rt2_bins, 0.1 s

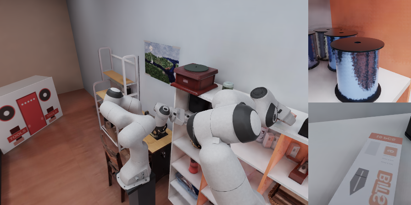R 605 -146 333, 73 -18 -66, -24 -97 0, 36. L 524 390 72, 63 -70 -33, -74 -67 0, 77. Camera -411 -365 842, 54 70 -47, 79 -61 0

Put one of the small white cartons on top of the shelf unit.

0 128 128 128 128 128 128 150 128 128 128 128 128 128 0
